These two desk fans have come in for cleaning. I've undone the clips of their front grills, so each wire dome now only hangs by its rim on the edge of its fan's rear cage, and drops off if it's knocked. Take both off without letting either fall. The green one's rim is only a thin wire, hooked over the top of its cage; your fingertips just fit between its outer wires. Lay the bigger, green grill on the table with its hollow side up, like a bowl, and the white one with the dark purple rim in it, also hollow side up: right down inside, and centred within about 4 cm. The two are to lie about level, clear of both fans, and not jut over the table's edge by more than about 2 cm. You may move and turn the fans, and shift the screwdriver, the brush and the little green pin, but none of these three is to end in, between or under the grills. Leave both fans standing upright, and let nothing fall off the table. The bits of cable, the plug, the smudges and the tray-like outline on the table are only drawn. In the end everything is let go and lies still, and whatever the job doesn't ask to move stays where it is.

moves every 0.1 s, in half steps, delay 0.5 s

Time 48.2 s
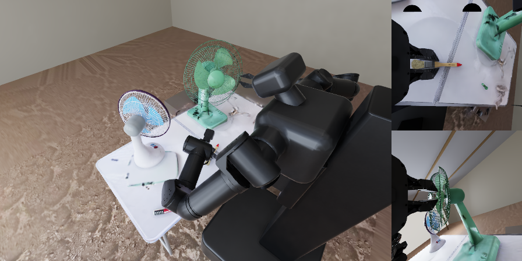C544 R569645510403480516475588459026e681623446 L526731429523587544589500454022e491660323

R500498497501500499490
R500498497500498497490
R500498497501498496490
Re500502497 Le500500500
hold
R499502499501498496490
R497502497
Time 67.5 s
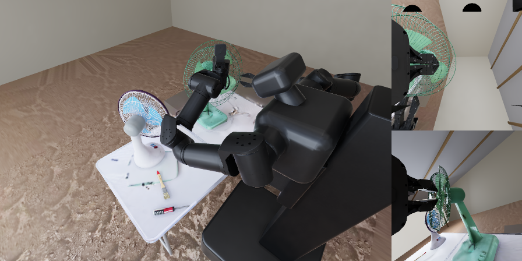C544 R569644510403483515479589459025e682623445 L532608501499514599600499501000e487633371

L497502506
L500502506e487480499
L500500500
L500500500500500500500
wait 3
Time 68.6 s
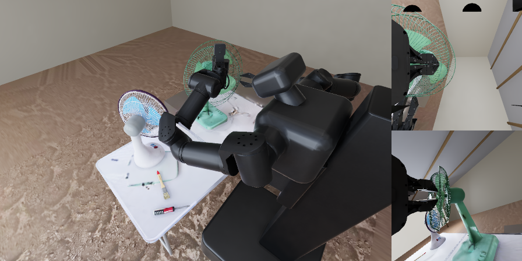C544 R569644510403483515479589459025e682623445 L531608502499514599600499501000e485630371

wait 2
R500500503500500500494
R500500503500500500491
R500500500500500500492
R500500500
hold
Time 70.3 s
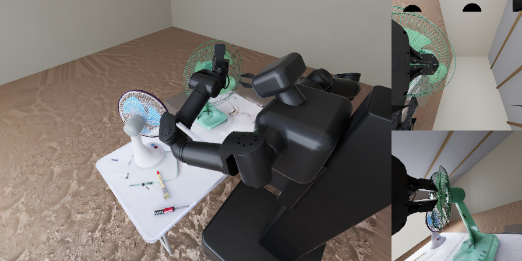C544 R569645509402484514479589459028e682623445 L531608503500514599600498500000e486630371

hold
hold
R503500500
R504500499
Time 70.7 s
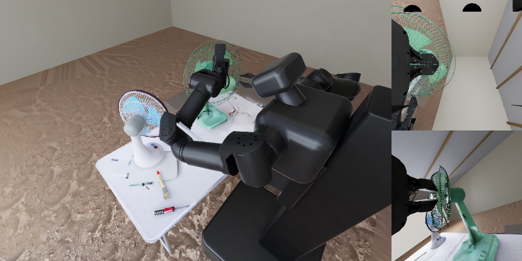C544 R569645509402484515479589459028e682623445 L532608503500514599600498501000e486630371

R507502499
R508502500
R510504501500500500504
R513504501
R513506501499502499511
R511504500499502499510
R508502500500500500507
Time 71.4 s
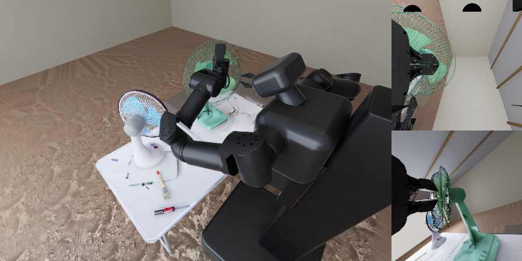C544 R570644509402483514479589459028e682623445 L532608503500514599600498501000e486630371

R503500500
R500502503
R500502500
hold
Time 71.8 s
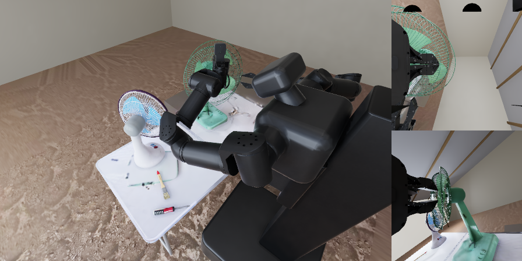C544 R571645509402483514479589459033e682623444 L532608503500514599600498501000e486630371

hold
R499512499
R497520497
R497522497
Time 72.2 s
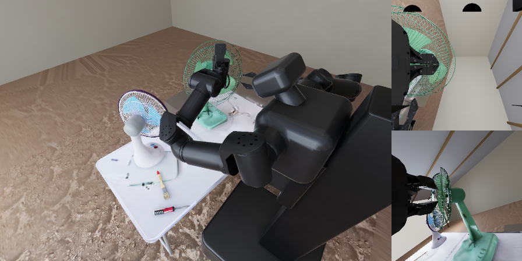C544 R572645509403483515478589459039e682623444 L532608503500514599600498501000e486630371

R496518499
R497514497499498501500
R499508499e497494511
R497510500
R497514497
R499516499
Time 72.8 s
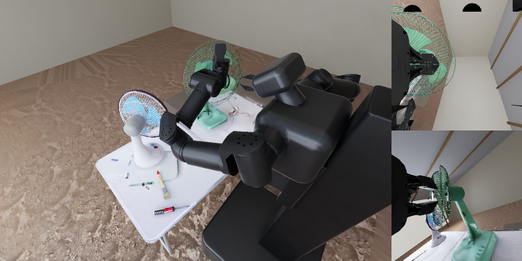C544 R572648508403483515479589459039e682624444 L532608503500514599600498501000e486630371

R499512499
R500508500
R499504501
hold
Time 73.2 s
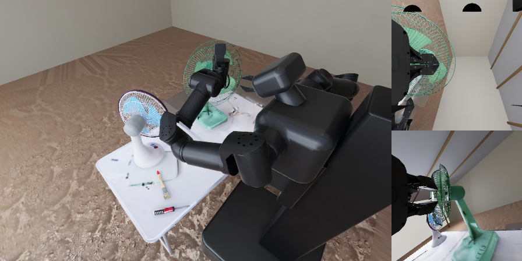C544 R571650507403482514478588458039e681624446 L532608503500514599600498501000e486630371

hold
hold
hold
R496500501
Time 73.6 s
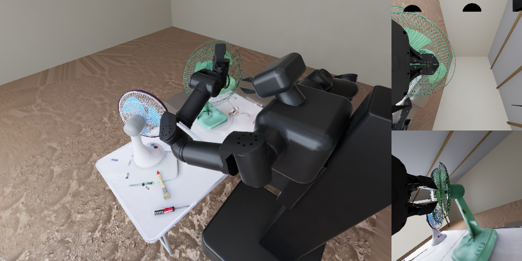C544 R571652507403483514478588458039e681625446 L532608503500514599600498501000e486630371

R492498503
R490496501
R490496501
R492496500
R492496500
R493498499
R494498500
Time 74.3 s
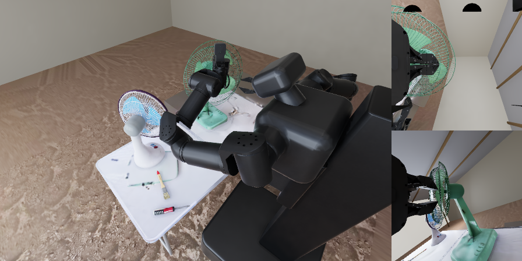C544 R570652508402483514478588459039e680625447 L532608503500514599600498501000e486630371

R496498501
hold
hold
hold
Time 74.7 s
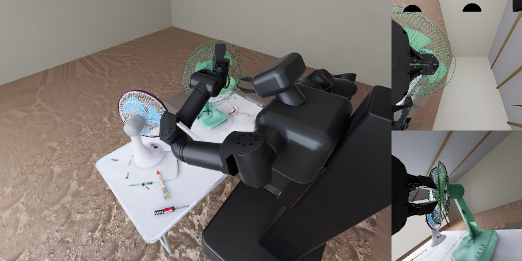C544 R569652508402483514478588459039e680625447 L532608503500514599600498501000e486630371

hold
R500498500
R497498500
hold
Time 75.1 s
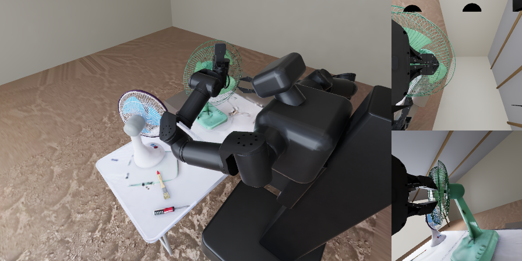C544 R568651508402483514479588458039e680625448 L532608503500514599600498501000e486630371

R497498500
R494498500
R494496500
R496496499
R500500500
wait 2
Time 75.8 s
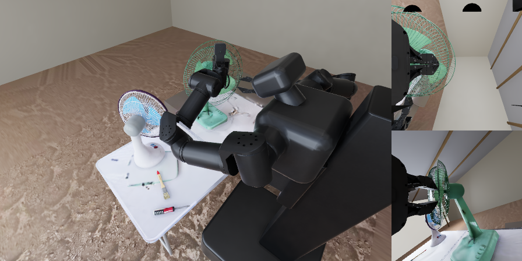C544 R567652508402483514479588458039e680625448 L532608503499514599600498501000e486630371

hold
hold
R500500500500500500461
R500500500500500500461
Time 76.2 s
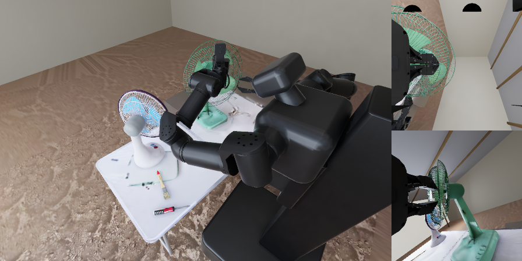C544 R567652508403483514478588458039e680625448 L532608503499514599600498501000e486630371

R500500500500500500466
R500500500500500500465
R500500500500500500465
hold
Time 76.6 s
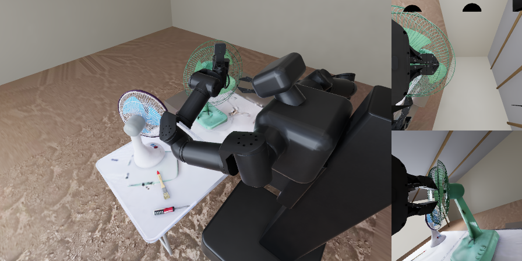C544 R567652508403483514478588458038e680625448 L532608503499514599600498501000e486630371

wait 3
L506492472
L510484442
L510478450
R499498499 L500482449503498500500
R500496497 L491490438503494500500
R500494497 L491488443e477500463
R503494497 L490492442503494500500e477500463
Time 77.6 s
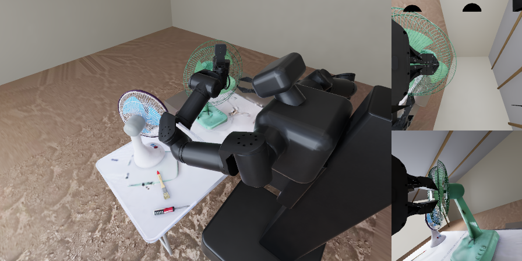C544 R567652508403483514478588458036e680625448 L532608501499515599600498501000e485630370

R504492496 L477494435501490501500
R503492494 L480496432501490501500
R504490493 L476496431501490501500
R504490490 L478498431501490501500
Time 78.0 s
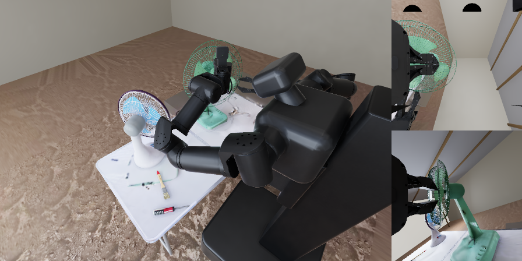C544 R567651508402483514479588459036e680625448 L531606490497514599600499503000e482632364

R504490490 L476496436503490500500e496524459
R503492494 L487496459503494500500e501520476
R503494497 L489496466501494499500
R504494496 L489496466500494500500
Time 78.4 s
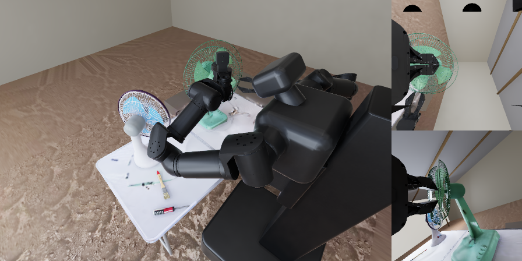C544 R567651507402483514479589459036e680624447 L527607475490514598599499510000e477633355

R503494494e506488497 L487494468503494500500
R501494496e506488500 L490494473
R501494496 L493496479503496500500
R501494496 L491494483
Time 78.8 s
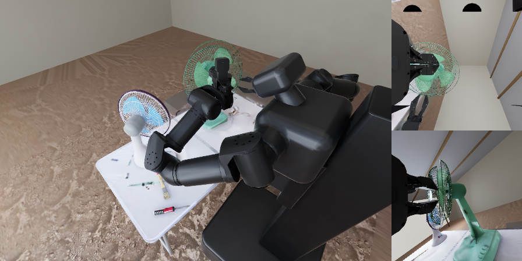C544 R568650505402483514479588458036e681624445 L523607465484514598599500516000e476636347

R500494497 L494494486
R500494497 L494494486500498500500
R501494499 L496494487
R503494497 L494490489
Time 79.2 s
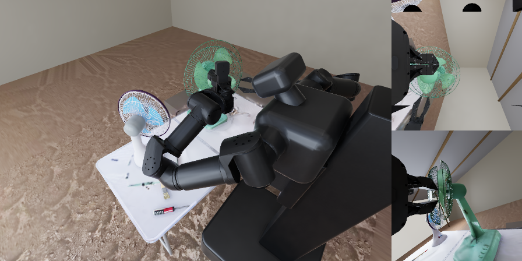C544 R568650505402483514479588458036e682623445 L521608459481514597598500520000e475637343

R503494497 L494492489503496500500e504508496
R501496499 L497492492e506510500
R500496500 L503494497
R500496500 L501494499
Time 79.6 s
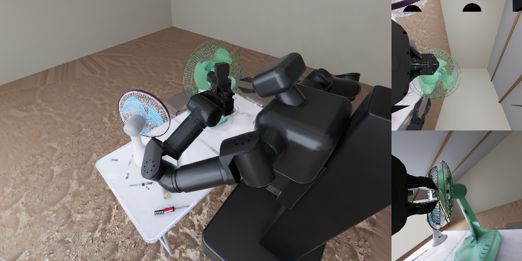C544 R568650504402483514479588458036e682623445 L520608457480515597598500521000e474637341

R501496499 L501494499
R501496499 L500494500
R500496500 L500494500
R500496500 L500494500
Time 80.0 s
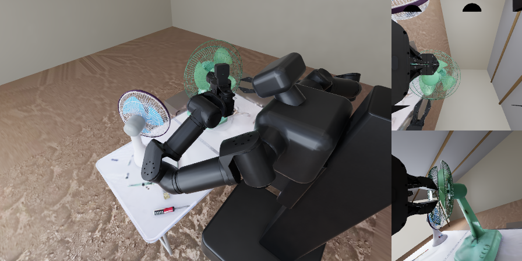C544 R568649504402483514479588458036e682623444 L519608455478514596597500522000e475637340

R500496500 L500494500
R500496500 L500494500
R500496500 L499494499
R500496500
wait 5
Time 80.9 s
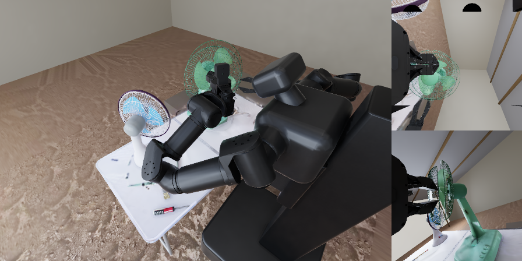C544 R568649504402483514479588458036e683623444 L519607455478514596597500523000e475638340

R508494472 L483504489500496500525
R517488443501500499490 L465508479500492500525
R518492442 L465508479500494500520
R510514450513494499490 L462508476503492500508
R501538450525488497490 L450508471503488500500
R493554456530486498490 L450514468500488500500
R489556463533486501490 L448510468500490500500
R491536480521492501490 L469506480501494499500
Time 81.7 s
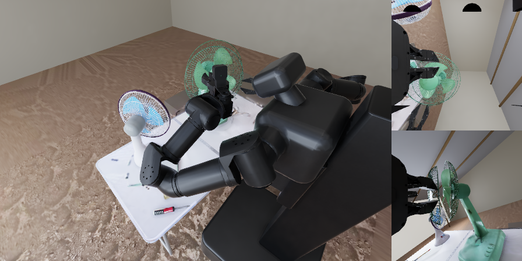C544 R570647497402483514478588459036e684623438 L515608452475514596597500525019e474638335

R490532482521492501490 L469508480501492499500e508514472
R489546469533488501490 L465514476500490500500e513516465
R486554463535488501490 L459520476501486501500
R483542469535492507490 L466524480501486501500
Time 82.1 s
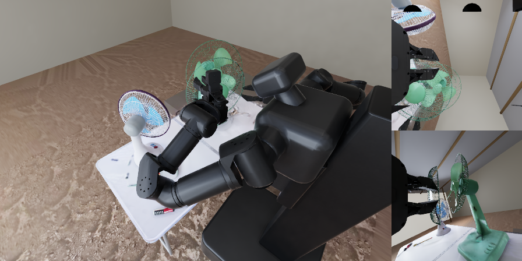C544 R570655487402483502483595474036e684628435 L505610446468513594595500533024e474638325

R481536473537496508490 L477534486500486500500
R480532469537496511490 L483538489499484501500
R480528469535496513490 L494544494499486501500
R479526470537496511490 L497544497500486503500
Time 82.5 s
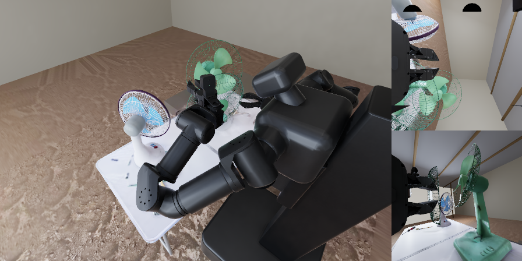C544 R568665480402483490484598493036e680636434 L497612442461511591592501539024e475639317

R480526472538498513490 L499548499500484500500
R479526470537498514490 L496548499500484500500
R480528469535498513490 L499548499499486501500
R480528472535498513490 L496548499499484501500e540546508
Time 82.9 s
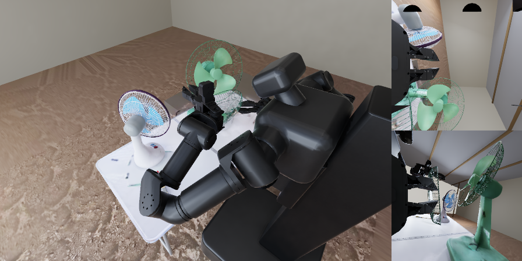C544 R565673474404481481478596519036e676644431 L492617439450509586587502550024e478643314

R480530472535496513490 L496548499499484501500e547552510
R479530470537496511490 L494550497497484500500
R476528473537496514490 L494548497499484501500
R474526475537496514490 L497548497500484503500
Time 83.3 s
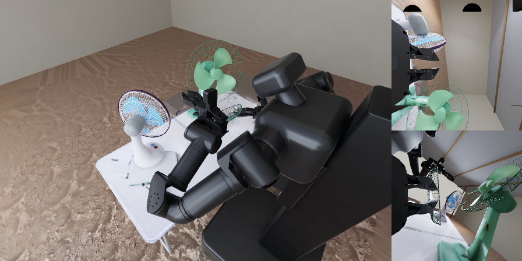C544 R562678468406479473469585544036e672649427 L490625438440507580580504560024e483650316

R467524482534494514490 L499550499499486501500e557544500
R466520486534492514490 L497548500499486501500e565548500
R460518492535490515490 L493550496499482499500
R458516495535490515490 L493548496500482500500
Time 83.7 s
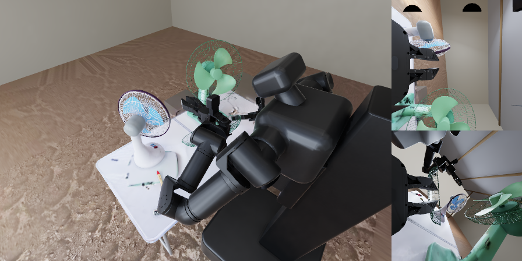C544 R558684462409480465461567563036e667655425 L488632437430505572572506569024e490659318

R453514496535488515490 L496546499500484503500e558532501
R453514496534488517490 L496548499499486501500e568534500
R453516499531488514490 L496552496499484499500
R456518499528490511490 L493546496500482503500
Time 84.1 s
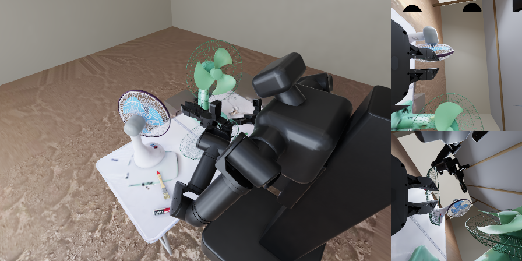C544 R553689458413481455451544575036e659661426 L486640436422502563563507577024e500666319

R467522499521494507490 L496546499500484503500e561522507
R477528497516496501490e478498531 L496546499499484501500e571524505
R486538497510498496490e493494530 L494552494499482499500
R493542499508500491490 L491546494500484503500
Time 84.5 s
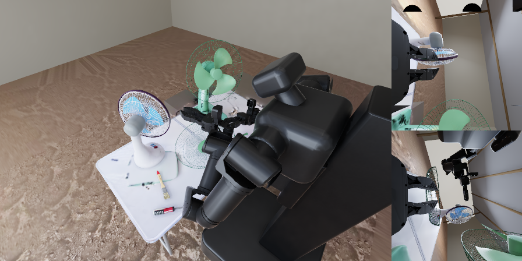C544 R545692456420485443441518578036e647666431 L485648435415500553553508584024e510672320

R496546499508500489490 L492542497499486504500e548512511
R500552500510500487490 L493542499500486503500e555512515
R501556501511500486490 L487542499501486501500
R501556501511500486490e497494520 L482536501500490506500
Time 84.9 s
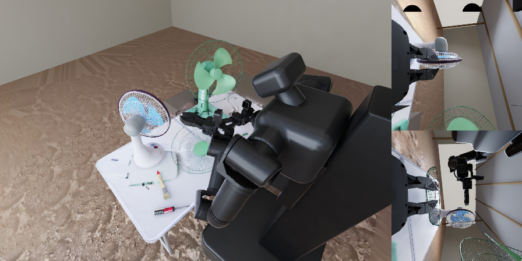C544 R539697455423490437437505577036e639668436 L483656434409498542542508590024e520675322

R503550503510500487490e499492521 L479524507500494506500
R504546501508500489490 L477516509501498504500e510502510
R503538500507500490490 L480508509501498504500e511502508
R501524499506500494490 L490512501
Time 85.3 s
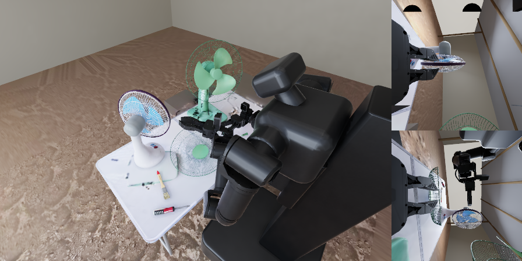C544 R539706455422499437437505577036e638668439 L481663434406495532532509594024e528677325

R501520499504498496490 L492506503500500503500
R503524500504498493490 L490502504
R501522499504500493490 L487504504
R503522497503500494490 L490504504501500501500
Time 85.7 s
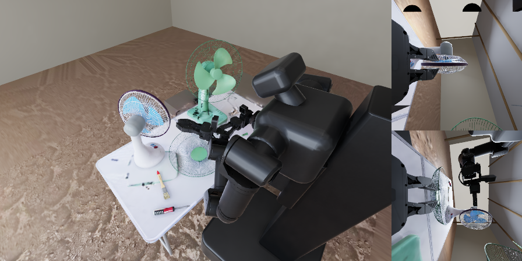C544 R539714456422509437438505578036e637667441 L477668435405491529528509596024e529678327

R504520499 L490504504
R503522497503500494490e501494513 L493504504500500503500
R501520496506500494490e506494511 L493502504
R506518497504498496490 L494502503
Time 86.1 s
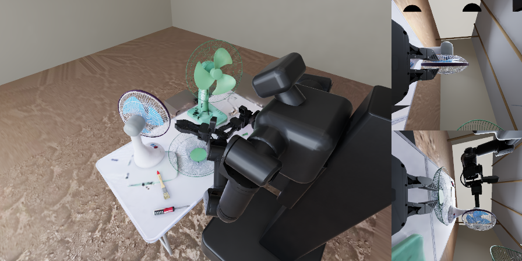C544 R539717456423513437437504578036e636667442 L475669436405490528528510596024e529678328

R504512496 L497500503
R503510497
R501508496
R501508496
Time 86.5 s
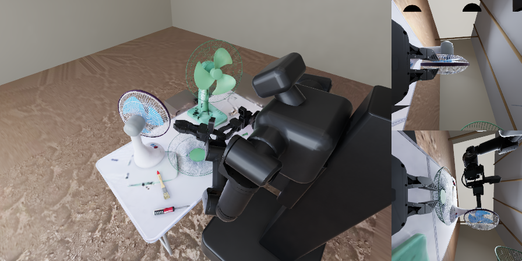C544 R539719456423514438438505578036e636667443 L473670436405489528527510596024e528677328

R501508496
R501508496
R501508496
R501506496
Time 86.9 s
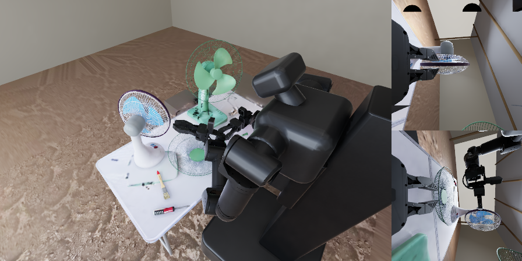C544 R539721457423516438438504578036e636666444 L473670436405488528527510596024e528677329

R503504497
R501504499
R501504499
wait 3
R501500499500500500514 L490498501
R503500500 L482498504
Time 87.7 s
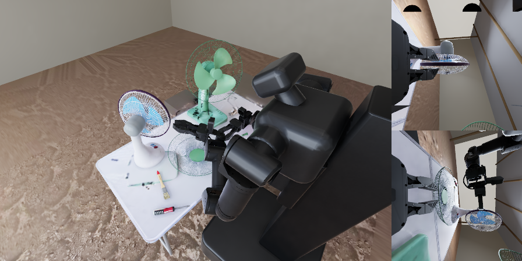C544 R539721456423517438438504578036e636666444 L473670436405488528527510596024e528677329

R510500507 L477498503
R518498515500500500496 L479500502
R528486528501502499492 L483500500
R534474534503502500493 L486498500
R540462531506500500500 L489498500
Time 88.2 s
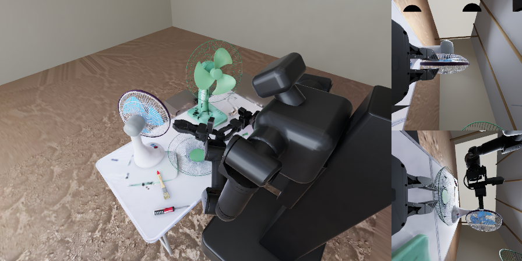C544 R539722456423517438438504578036e636666444 L472670437405488529528510596024e528677329

R537458525506500500500 L490500501
R534460522506500500500 L492500500
R521478513 L496500499
R516480513
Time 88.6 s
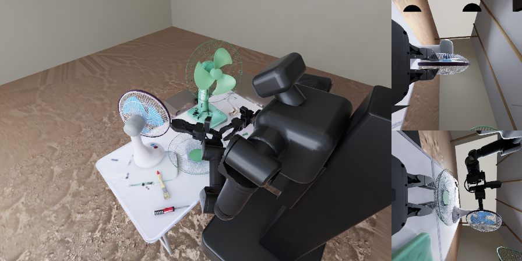C544 R544720458424518437437505578041e638665445 L468670438405488529528509596024e526677330

R516478513503502500500
R517476514
R514480511
R510484510
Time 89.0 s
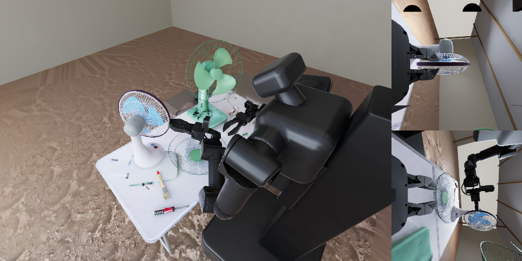C544 R550714463425520437436502577040e647661447 L467669438405488528527510596024e526677330

R509488508501500501500
R509488508e513486513
R507486510e514484511
R509490506503500500500
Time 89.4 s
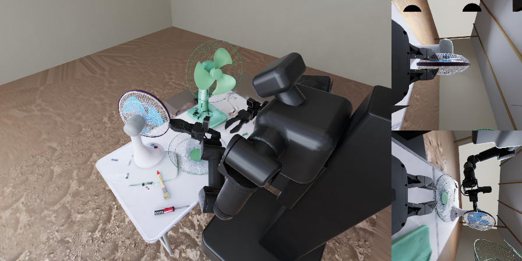C544 R553711464425522438437501577040e650658447 L467669438405488528527510596024e526677330

R507490504
R506492506
R501494504
R499494504
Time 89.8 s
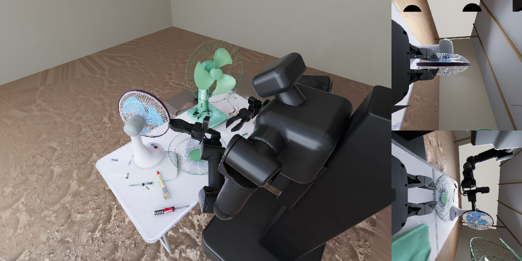C544 R555708466425522438437501577040e653657449 L467669438405488528527510596024e526677330

R499494504
R499494504
R499494504
R499494504
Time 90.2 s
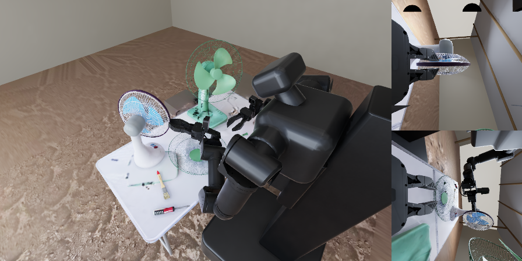C544 R556708466425522438436500577040e654655449 L467669438405488528527510596024e526677330

R500494506
R500496503
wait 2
R500498503
R500498503
hold
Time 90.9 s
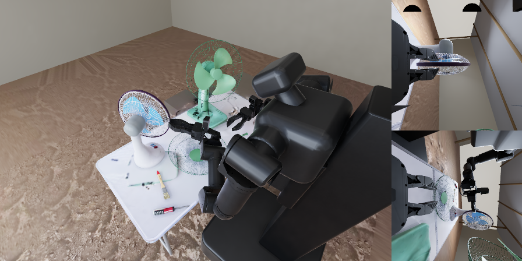C544 R556707466425522438436500577040e654655449 L467669438405488528527510596024e526677330

hold
hold
hold
hold
L497500500
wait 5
L500500500501502501475
L500500500501502501475
L500500500500500500483
L501500501500500500484
L501500501500500500484
hold
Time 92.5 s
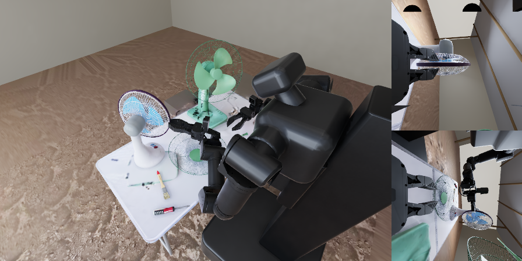C544 R556707466425522438437500577040e654655449 L466669438405488528527510596021e526677330

hold
hold
hold
L501500501500500500509
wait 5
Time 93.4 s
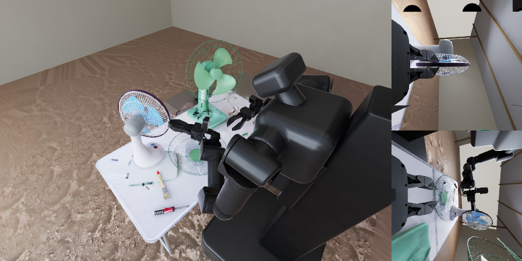C544 R556707466425522438437500577040e654655449 L466669438405487528527510596017e525677330

L503500500
hold
L506500500
L506500500
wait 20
L497500500
hold
hold
hold
hold
L496500499
L496500499
hold
hold
hold
hold
hold
L499500499500500500514
hold
hold
L500498500500500500495
L501498499500500500495
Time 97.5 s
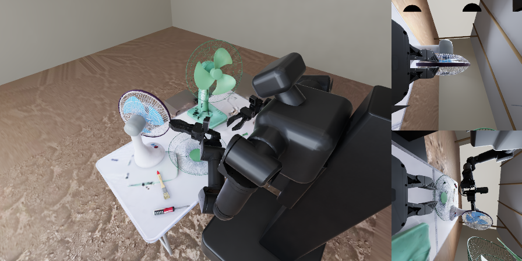C544 R556707466425522438437500577040e654655449 L467669438405487529528509596017e525677330

L501500499500500500495
L500502500500500500495
hold
hold
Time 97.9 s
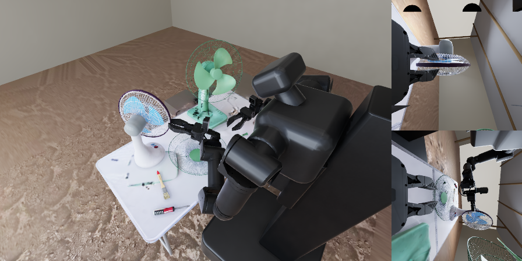C544 R556707466425522438437500577040e654655449 L467669438405488529528509596029e525677330

hold
hold
hold
hold
